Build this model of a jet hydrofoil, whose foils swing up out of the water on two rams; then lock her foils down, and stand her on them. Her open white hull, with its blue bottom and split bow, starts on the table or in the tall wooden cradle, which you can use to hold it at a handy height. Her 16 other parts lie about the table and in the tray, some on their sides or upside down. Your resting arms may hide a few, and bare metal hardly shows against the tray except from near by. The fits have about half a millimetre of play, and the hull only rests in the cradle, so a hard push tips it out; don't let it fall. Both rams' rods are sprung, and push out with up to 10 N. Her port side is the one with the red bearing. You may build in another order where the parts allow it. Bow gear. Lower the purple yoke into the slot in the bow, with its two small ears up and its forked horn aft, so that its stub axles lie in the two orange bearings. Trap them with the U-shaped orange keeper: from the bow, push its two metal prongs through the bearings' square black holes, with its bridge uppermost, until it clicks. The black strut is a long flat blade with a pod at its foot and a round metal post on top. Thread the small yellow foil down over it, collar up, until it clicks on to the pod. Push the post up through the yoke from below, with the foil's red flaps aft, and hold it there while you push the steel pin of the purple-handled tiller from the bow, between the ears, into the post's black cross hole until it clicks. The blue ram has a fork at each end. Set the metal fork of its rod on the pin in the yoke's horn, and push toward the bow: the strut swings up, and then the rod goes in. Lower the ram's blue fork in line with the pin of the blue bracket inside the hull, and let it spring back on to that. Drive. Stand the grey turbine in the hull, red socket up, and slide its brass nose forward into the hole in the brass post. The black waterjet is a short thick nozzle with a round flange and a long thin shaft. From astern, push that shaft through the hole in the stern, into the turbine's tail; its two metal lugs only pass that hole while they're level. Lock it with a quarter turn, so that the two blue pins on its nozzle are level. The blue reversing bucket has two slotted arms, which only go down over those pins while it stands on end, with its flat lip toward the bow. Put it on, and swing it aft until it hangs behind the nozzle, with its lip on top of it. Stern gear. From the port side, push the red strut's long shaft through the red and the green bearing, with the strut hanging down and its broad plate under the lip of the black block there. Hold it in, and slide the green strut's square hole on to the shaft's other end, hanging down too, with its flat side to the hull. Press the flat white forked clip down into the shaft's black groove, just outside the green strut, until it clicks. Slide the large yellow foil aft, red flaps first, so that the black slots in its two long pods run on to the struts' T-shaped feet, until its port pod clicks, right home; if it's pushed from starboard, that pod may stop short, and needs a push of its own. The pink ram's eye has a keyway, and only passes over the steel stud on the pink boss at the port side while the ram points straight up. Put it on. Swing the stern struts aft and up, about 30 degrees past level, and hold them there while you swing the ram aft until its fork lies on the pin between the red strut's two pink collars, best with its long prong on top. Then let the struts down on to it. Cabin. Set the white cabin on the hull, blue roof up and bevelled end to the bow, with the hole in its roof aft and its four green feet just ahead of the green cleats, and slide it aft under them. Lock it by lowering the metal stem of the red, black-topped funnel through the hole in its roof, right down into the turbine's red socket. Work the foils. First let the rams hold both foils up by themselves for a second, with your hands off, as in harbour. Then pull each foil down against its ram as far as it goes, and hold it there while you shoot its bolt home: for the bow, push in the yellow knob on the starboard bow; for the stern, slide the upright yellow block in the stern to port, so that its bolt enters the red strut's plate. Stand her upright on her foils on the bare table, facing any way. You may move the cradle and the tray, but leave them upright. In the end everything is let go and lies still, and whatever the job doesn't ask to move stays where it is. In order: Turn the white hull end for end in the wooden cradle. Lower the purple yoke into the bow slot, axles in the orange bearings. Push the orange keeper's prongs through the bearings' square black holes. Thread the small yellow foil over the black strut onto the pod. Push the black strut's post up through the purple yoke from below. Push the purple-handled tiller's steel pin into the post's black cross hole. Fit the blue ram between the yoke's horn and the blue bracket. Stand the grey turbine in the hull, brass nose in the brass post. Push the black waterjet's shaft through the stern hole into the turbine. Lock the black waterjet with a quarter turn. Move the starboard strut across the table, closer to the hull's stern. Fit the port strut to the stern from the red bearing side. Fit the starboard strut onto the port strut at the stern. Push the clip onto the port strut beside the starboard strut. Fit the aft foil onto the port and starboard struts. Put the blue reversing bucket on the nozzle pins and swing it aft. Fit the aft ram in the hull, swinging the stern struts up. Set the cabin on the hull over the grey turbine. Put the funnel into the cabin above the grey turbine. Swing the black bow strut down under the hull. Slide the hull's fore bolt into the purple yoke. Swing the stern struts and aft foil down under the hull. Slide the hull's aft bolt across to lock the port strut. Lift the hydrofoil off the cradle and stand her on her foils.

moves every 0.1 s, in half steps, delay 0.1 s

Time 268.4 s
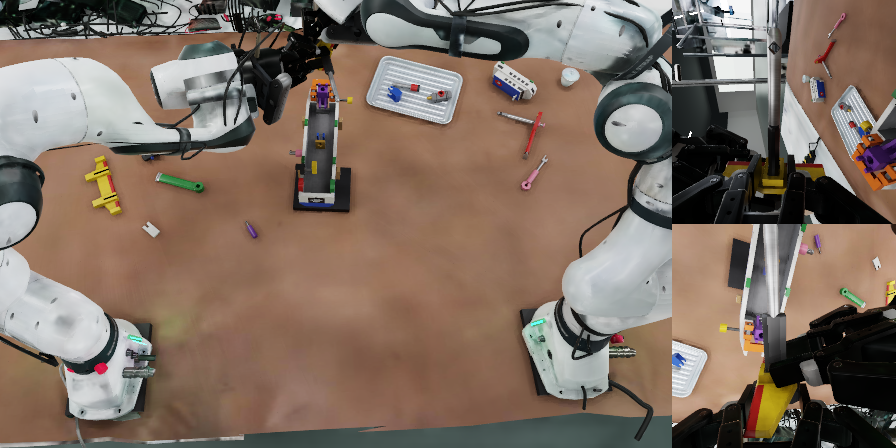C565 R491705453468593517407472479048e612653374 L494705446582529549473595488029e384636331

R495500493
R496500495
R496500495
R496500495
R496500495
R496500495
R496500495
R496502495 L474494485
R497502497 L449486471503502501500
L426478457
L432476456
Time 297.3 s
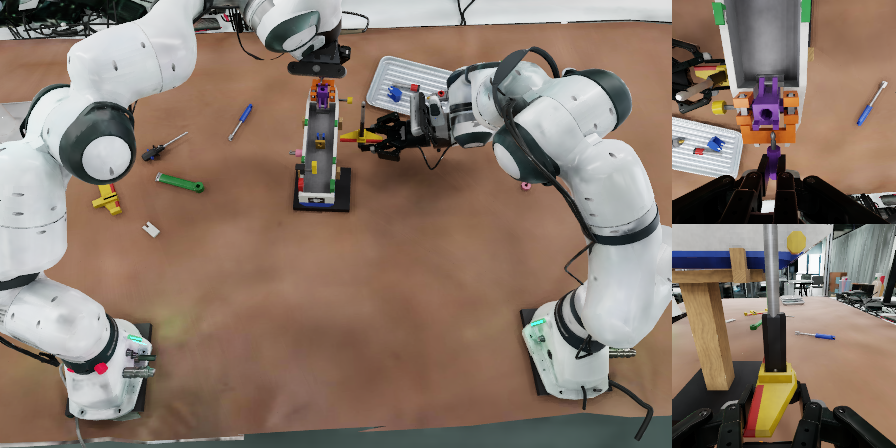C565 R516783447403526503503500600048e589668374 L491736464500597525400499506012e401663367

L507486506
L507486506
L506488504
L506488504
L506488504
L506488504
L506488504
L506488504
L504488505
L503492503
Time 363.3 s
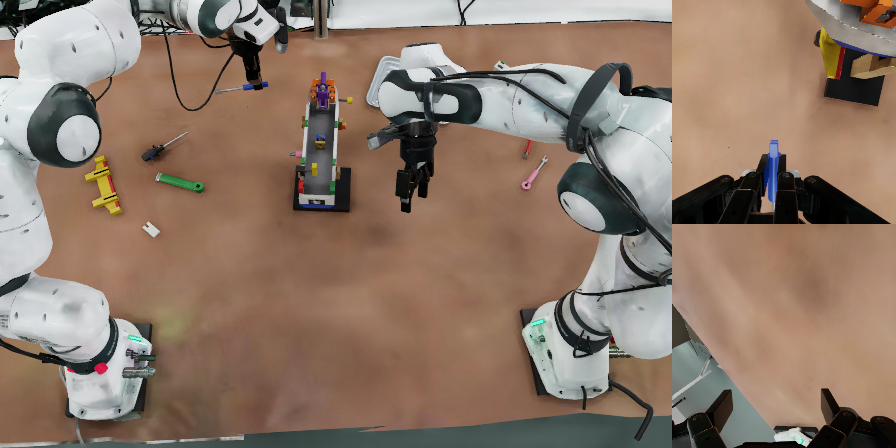C565 R546762385506580440555548569087e598643342 L451750463507599493510492401013e386657368

R560494471520498453500 L529420465497552493490
R558492468520496453500 L530418468497552493490
R560490467517496452500 L533416469496552491490
R557490470520496453500 L534414471496552491490
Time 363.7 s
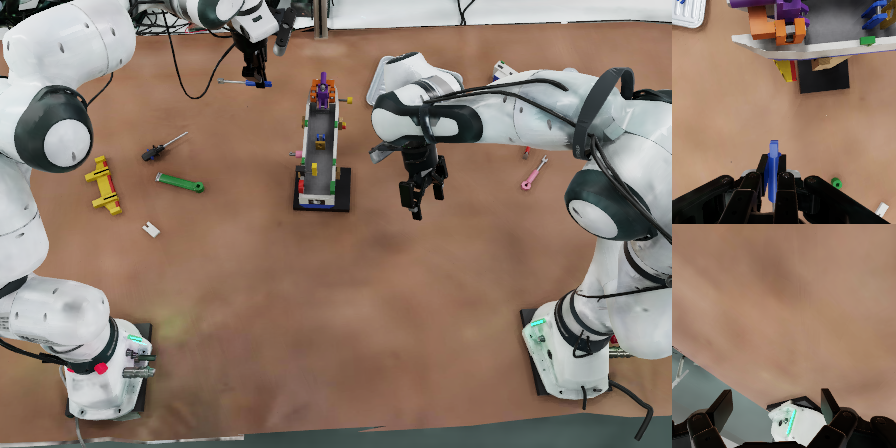C565 R555763382527581447566525571087e599642340 L455740457506599490481491402013e385654365

R555490475524496453500 L534414471496552491490
R547490483530496457500 L535418470495552489490
R540490488535496460500 L537420470495552489490
R530488494540496466500 L543440463495552489490
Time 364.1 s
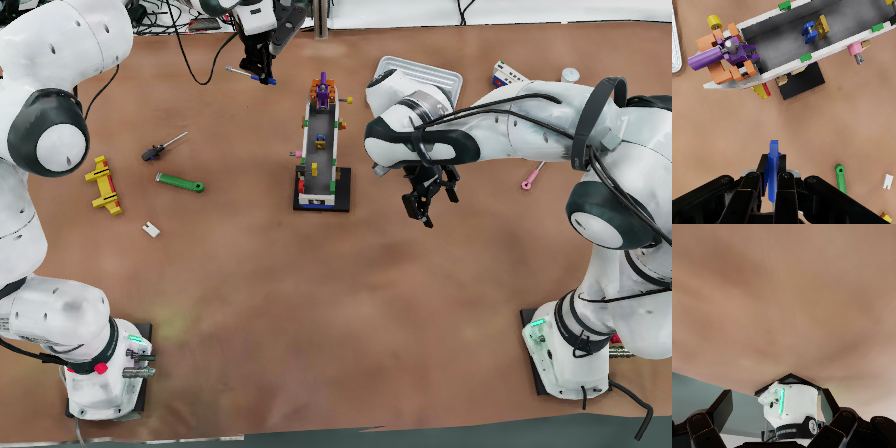C565 R562762379546577456570499572087e598642337 L460730451505599487454491411013e386652363

R523484499544496469500 L548456454495552489490
R513482505547496479500 L554472448496552491490
R505480511550494484500 L555480443496554491490
R497478514552492490500 L554486441497554493490
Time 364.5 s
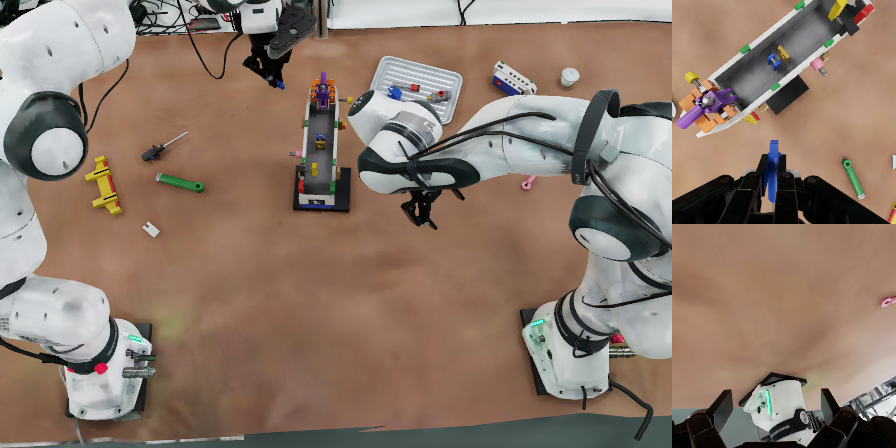C565 R565761380561575473567470568087e597642334 L467725444505599485431492428013e387652361

R492480516554492495500 L553488439497554493490
R490482517555492497500 L550488438498554494490
R487484516553490498500 L549488439498552494490
R487486516553490498500 L548486442498552494490
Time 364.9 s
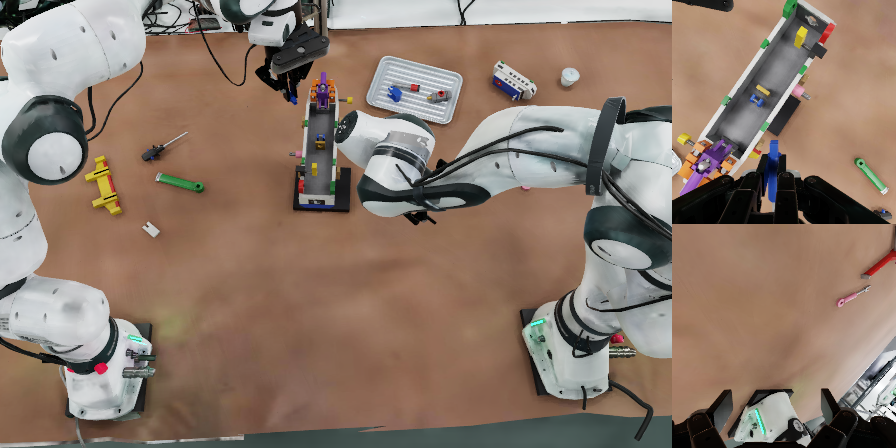C565 R565758384568573494563446556087e599641331 L475725433504598481413494451013e389651360

R485488517553488498500 L548486442500554494490
R483488518553488498500 L548488444500554494490
R482488518553488498500 L548488444500554494490
R480488519553488498500 L548502444498552496490
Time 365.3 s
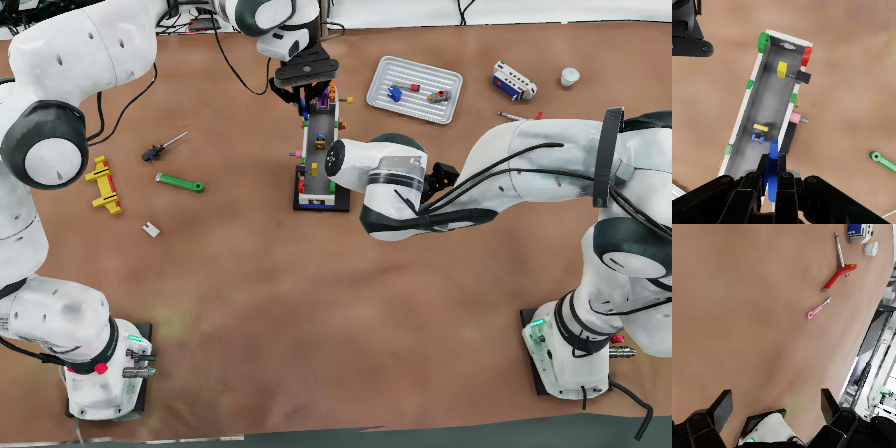C565 R563755387572568515558429540087e599640328 L483725423502598480403497477013e391651359

R478488520553488498500 L547514446498552496490
R470488517553488498500e488506487 L537538463498536496490
R463490515556488499500e481510484 L527556482498522496490
R451490507555486503500 L518560501498510494490
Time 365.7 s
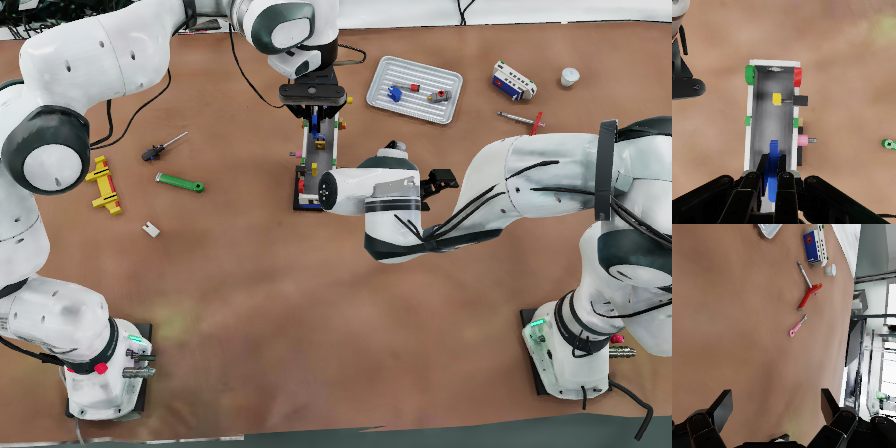C565 R560753389572560534557420520087e598640326 L488727414497598480400497501013e393651358

R442490506555486508500 L513556512498504494490
R430490498551484514500 L511534517
R416488491549480519500 L510514520
R402488482545478527500 L512500519
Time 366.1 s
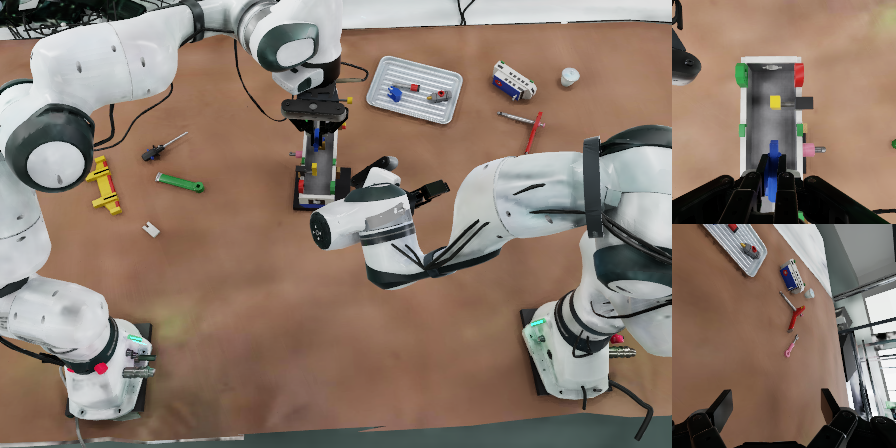C565 R554751389568551552560420499087e596642323 L489736412497598479400498505013e393652359

R392490475544474529500 L512492519
R387492473541474533500 L512492519
R385494471540472535500 L511492517
R385496471540472535500 L511492517
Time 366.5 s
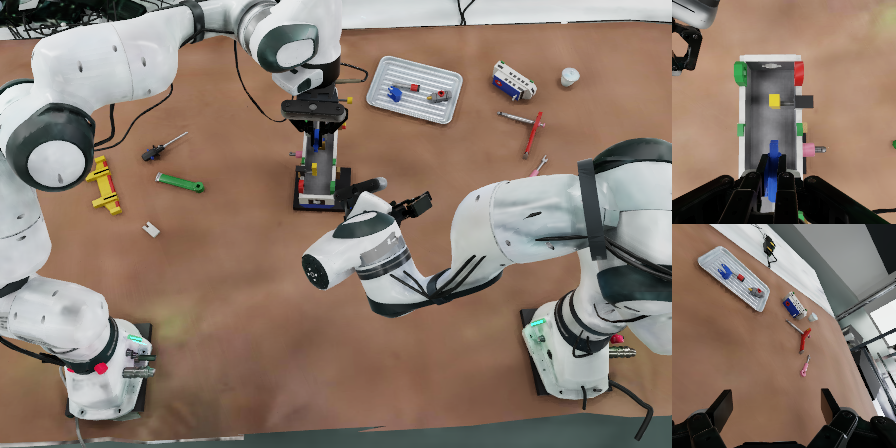C565 R542749385556547568572432487087e594643318 L489737413497598479400498505013e393652359

R384496470540472535500 L511492517
R385498467540474534500 L511492517
R382498466540474534500 L511492517
R381498467540472534500 L510492515
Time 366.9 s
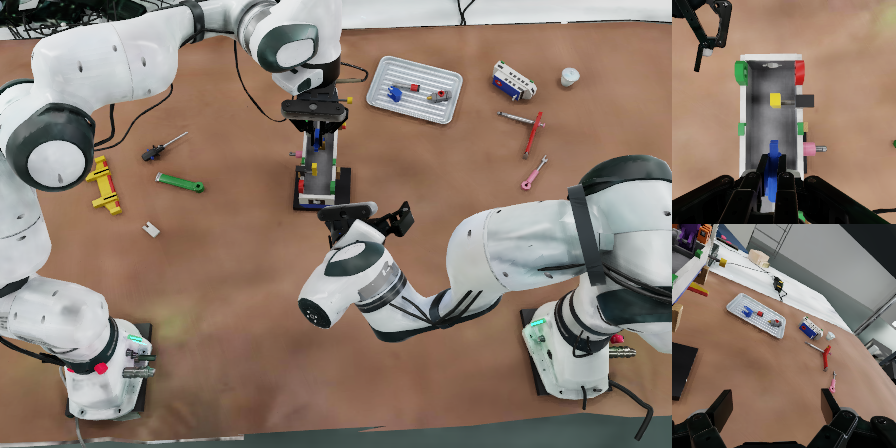C565 R528748380541540582584449482087e592645313 L489737413497598479400498505013e393652359

R380498465540472534500 L510492513
R382498464540472534500 L508496510
R381498462540472534500 L507498506
R380498460541474533500e447558450 L506500504
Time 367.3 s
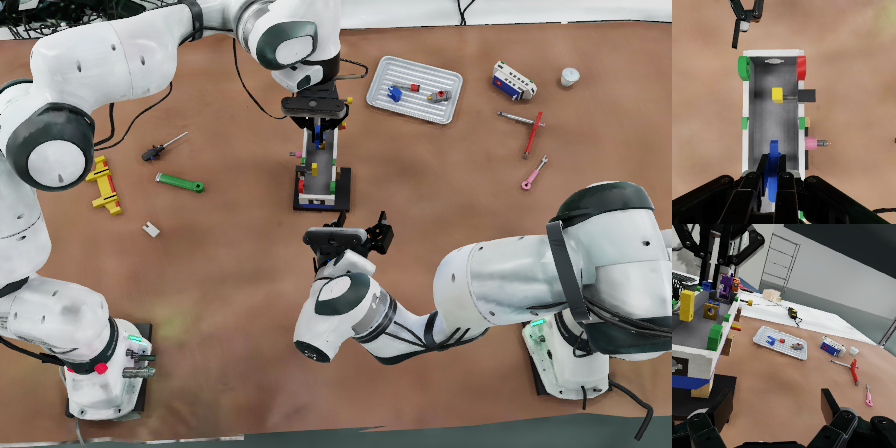C565 R514747376527528592593469482087e587650306 L490736414498598480400499504013e393652359

R382498460541474531500e445564451 L508500503
R412500469531480522500 L508500503
R418500473527482519500 L508500503
R424496477525484518500 L508500503
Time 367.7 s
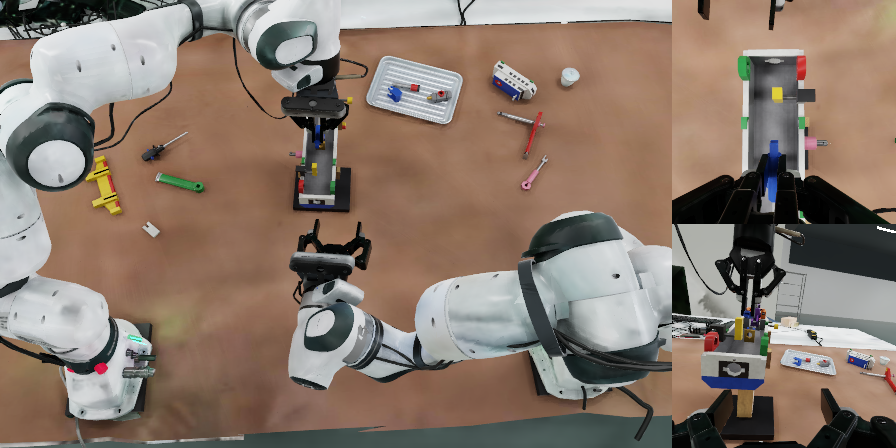C565 R501747371514514598598487487087e580657299 L490736414498598480400499504013e393652359

R426490476525484518500 L508500503
R441492477521486513500 L507500501
R455494490516488507500 L504502500
R466496501510490504500 L504502498
